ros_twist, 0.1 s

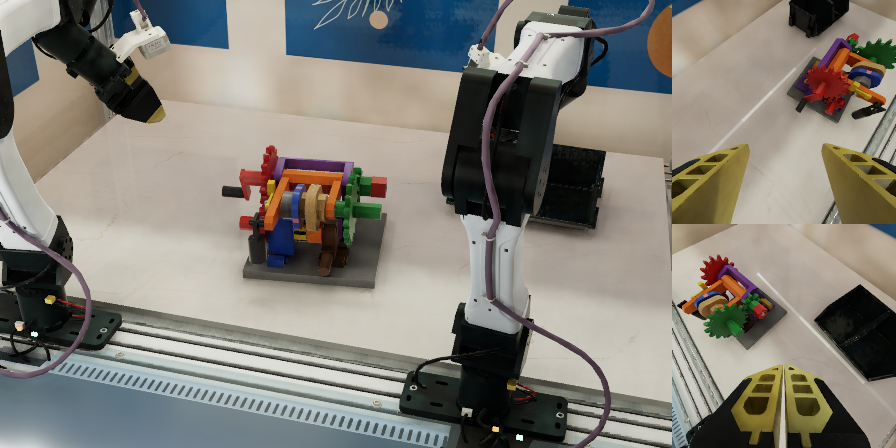R 275 -242 231, 43 54 -72, 78 -63 -1, 0. L 271 248 229, 44 -52 -74, -75 -66 1, 70. Camera -816 -344 756, 82 23 -52, 27 -96 0

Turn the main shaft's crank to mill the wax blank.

right_twist: {linear: {x: 0.000, y: 0.000, z: 0.000}, angular: {x: -0.01, y: 0.00, z: 0.03}}
right_gripper: {position: 0.000}
left_twist: {linear: {x: -0.002, y: 0.000, z: 0.007}, angular: {x: 0.00, y: 0.00, z: 0.00}}
left_gripper: {position: 0.070}
